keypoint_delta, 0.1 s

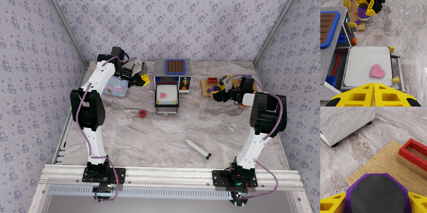R 302 844 626, -60 49 63, 73 3 68, 52. L -80 694 578, 87 50 0, -1 2 -100, 0. Camera 906, -2 85 53, 100 2 0

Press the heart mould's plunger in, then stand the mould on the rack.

R486493524516501517501495498 L500500500500500500500500500
